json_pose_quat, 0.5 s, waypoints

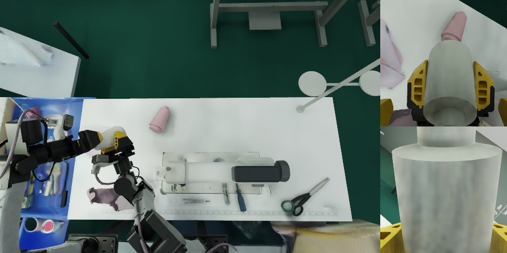R 420 100 209, 91 34 21, 15 -77 62, 65. L 395 145 266, 34 -50 -80, 17 -80 58, 94. Camera 296 -202 928, 22 3 -98, 0 -100 -3
{"right": {"position": [0.420, 0.100, 0.209], "rotation": [0.125, 0.545, 0.312, 0.768], "gripper": 0.065}, "left": {"position": [0.395, 0.145, 0.266], "rotation": [0.286, 0.938, 0.135, 0.142], "gripper": 0.094}}

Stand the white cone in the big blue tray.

{"right": {"position": [0.419, 0.101, 0.214], "rotation": [0.123, 0.543, 0.313, 0.770], "gripper": 0.024}, "left": {"position": [0.395, 0.130, 0.260], "rotation": [0.296, 0.935, 0.130, 0.148]}}
